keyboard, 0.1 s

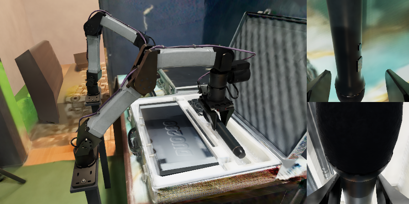R 231 420 610, 6 100 6, 97 -7 22, 36. L -29 461 1063, 13 99 -4, -96 12 -24, 58. Camera 529, 0 47 88, 100 0 0

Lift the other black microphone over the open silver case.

R> f7 j1 x18 L> f9
